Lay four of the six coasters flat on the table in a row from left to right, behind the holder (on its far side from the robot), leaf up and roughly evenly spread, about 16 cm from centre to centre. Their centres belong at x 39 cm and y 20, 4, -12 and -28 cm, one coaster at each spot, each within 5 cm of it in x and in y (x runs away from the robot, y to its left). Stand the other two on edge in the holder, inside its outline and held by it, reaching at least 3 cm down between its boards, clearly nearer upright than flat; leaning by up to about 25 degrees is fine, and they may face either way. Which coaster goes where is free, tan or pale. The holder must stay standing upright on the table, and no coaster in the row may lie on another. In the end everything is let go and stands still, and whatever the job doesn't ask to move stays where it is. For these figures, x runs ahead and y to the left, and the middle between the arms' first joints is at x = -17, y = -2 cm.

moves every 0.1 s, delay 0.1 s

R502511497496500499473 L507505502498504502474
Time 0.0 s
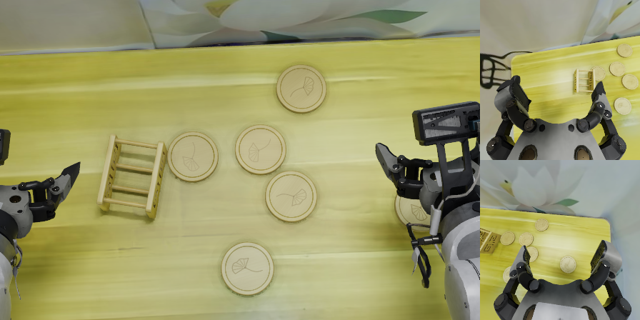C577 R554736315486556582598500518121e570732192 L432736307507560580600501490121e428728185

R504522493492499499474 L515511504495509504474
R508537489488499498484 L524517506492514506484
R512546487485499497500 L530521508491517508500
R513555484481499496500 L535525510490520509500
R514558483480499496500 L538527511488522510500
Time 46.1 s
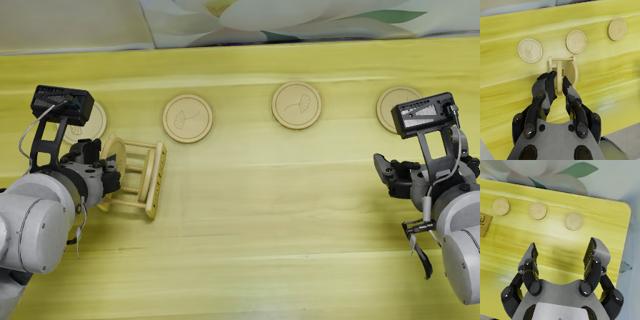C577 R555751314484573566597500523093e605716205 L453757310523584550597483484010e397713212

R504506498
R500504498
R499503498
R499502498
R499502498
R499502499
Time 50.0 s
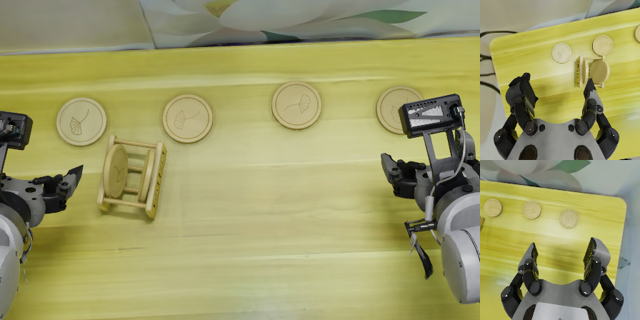C577 R556753313486574566598500521093e604717205 L432753308509574566599500487094e387707198

L498500499
hold
hold
hold
hold
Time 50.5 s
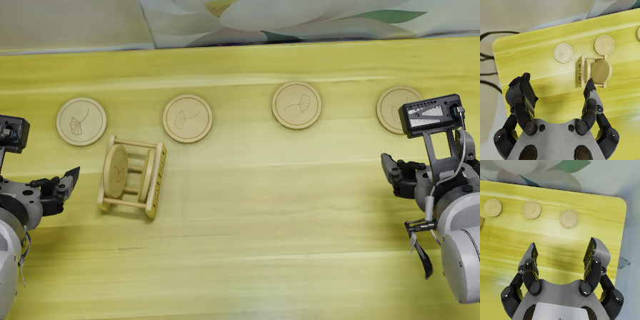C577 R556753313486574566598500521093e604717205 L431753308508574566599500487094e386707197

hold
hold
hold
hold
hold
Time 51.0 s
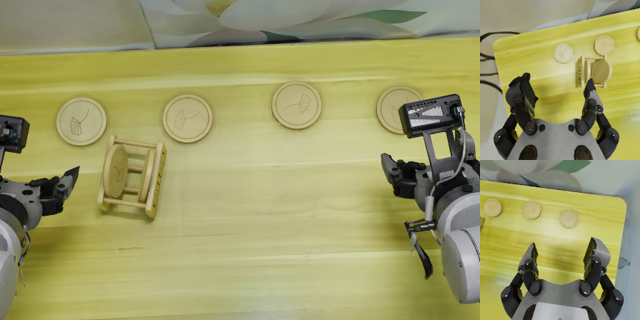C577 R556753313486574566598500521093e604717205 L431753308508574566599501487094e386707197

hold
hold
hold
hold
hold
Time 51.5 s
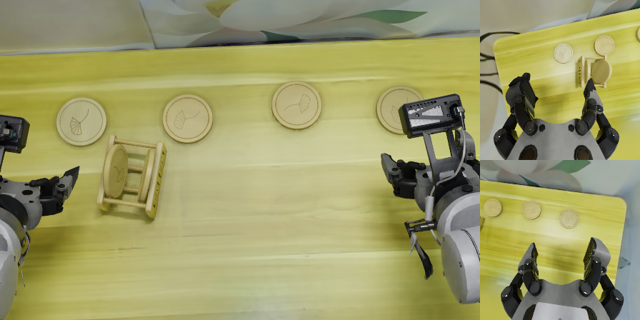C577 R556753313486574566598500521093e604717205 L431753308508574566599501487094e386707197

done
